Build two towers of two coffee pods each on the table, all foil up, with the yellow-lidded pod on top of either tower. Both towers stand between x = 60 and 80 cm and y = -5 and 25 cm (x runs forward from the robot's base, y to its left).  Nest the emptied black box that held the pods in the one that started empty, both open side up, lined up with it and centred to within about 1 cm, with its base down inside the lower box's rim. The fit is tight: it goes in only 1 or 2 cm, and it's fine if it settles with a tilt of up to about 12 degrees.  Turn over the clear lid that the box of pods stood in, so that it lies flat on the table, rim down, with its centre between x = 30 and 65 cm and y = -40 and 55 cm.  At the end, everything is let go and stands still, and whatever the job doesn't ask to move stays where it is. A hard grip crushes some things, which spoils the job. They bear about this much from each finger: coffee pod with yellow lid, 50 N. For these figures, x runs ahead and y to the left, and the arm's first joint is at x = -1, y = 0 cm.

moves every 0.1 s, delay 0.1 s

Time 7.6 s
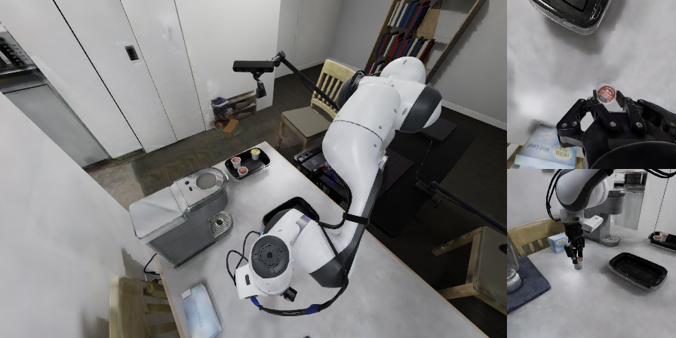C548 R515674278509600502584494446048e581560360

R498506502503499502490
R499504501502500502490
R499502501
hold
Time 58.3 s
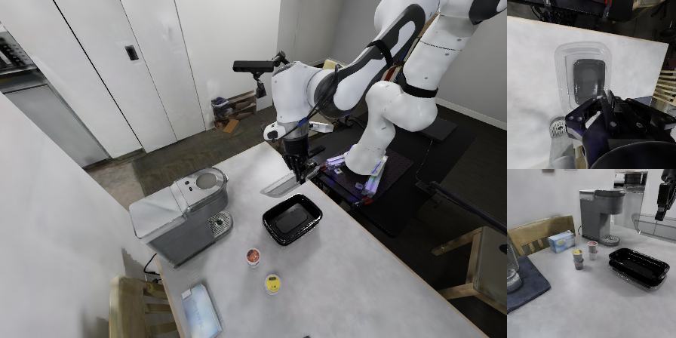C548 R543626344525591466552458426011e624511407

R579494404470493478490
R578495404471494478490
R577495404471494478490
R576494404471494478490
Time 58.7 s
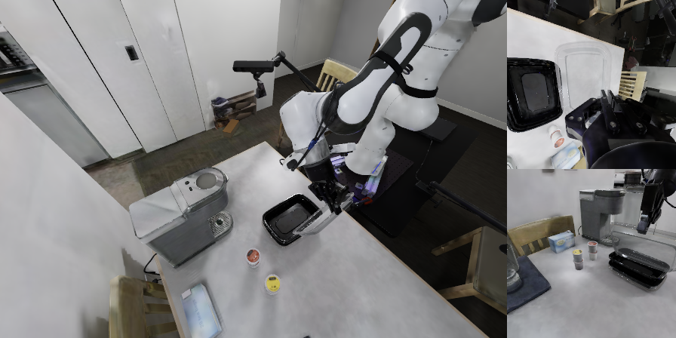C548 R565625315545570445541429443011e621512402

R573492403471494479490
R570490402472495480490
R568489400473496481490
R567489399473496482490
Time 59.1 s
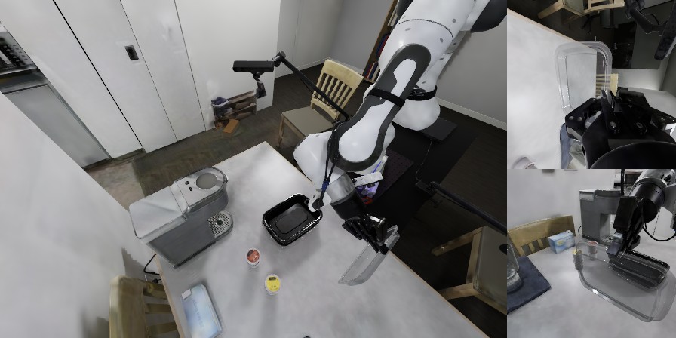C548 R587626287559544432526411464011e613516392

R564500401475496483490
R560510404476497484490
R548531419478498486490
R537547432480499487490
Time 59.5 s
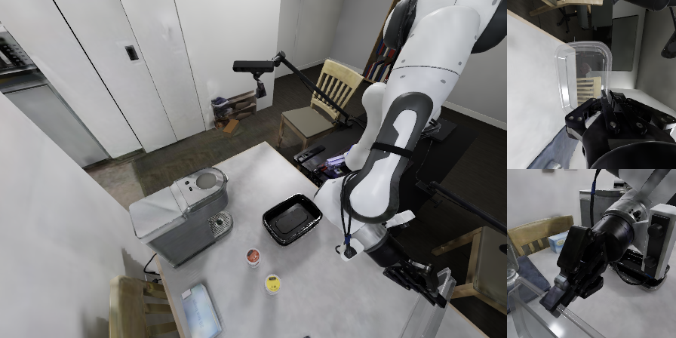C548 R607629260566522428512402482011e603526378

R520551452484500490490
R509547466486501492490
R501530476488502495490
R498514482490502496490
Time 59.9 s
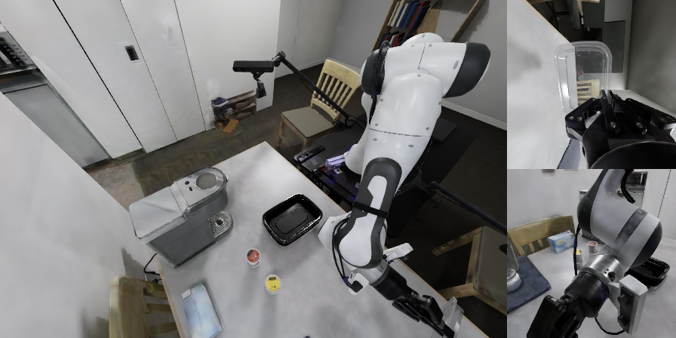C548 R615648249569509428504401490011e592543363

R497500486492502498490
R499496490494502500490
R501493493495501500490
R502491495495501501490
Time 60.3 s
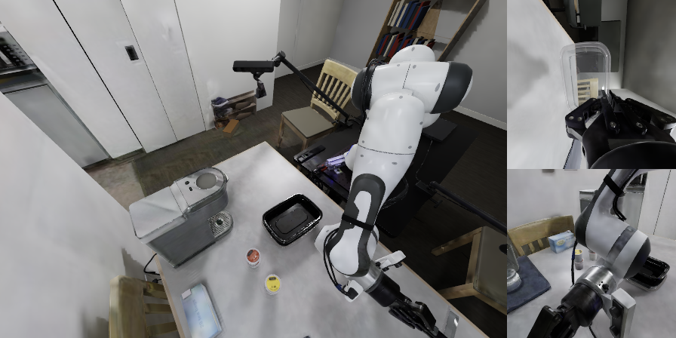C548 R614652247569505428501400494010e588551360

R502491495495501501490
R502491495495501501490
R502491495496501500490
R502491496497501499490
